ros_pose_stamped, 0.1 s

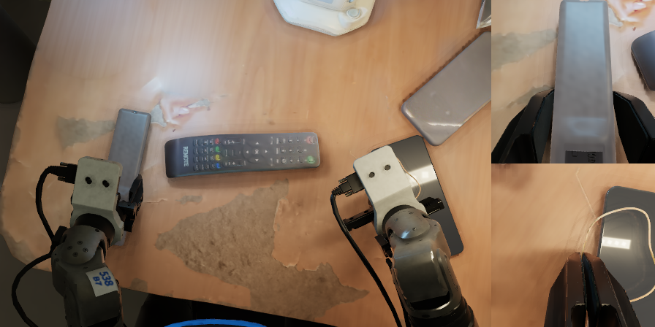R 216 -193 20, 41 8 -91, 42 -90 11, 2. L 239 151 27, 68 -15 -72, -20 -98 1, 44. Camera 150 0 861, 13 -2 -99, -1 -100 2
right_pose: {position: {x: 0.2155, y: -0.1926, z: 0.0197}, orientation: {x: 0.951, y: 0.222, z: 0.216, w: 0.007}}
right_gripper: {position: 0.0017}
left_pose: {position: {x: 0.2390, y: 0.1506, z: 0.0267}, orientation: {x: 0.924, y: -0.091, z: 0.370, w: 0.043}}
left_gripper: {position: 0.0444}

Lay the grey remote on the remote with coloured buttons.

right_pose: {position: {x: 0.2182, y: -0.1905, z: 0.0404}, orientation: {x: 0.957, y: 0.182, z: 0.211, w: -0.077}}
right_gripper: {position: 0.0000}
left_pose: {position: {x: 0.2383, y: 0.1422, z: 0.0513}, orientation: {x: 0.912, y: -0.167, z: 0.370, w: 0.067}}
left_gripper: {position: 0.0000}
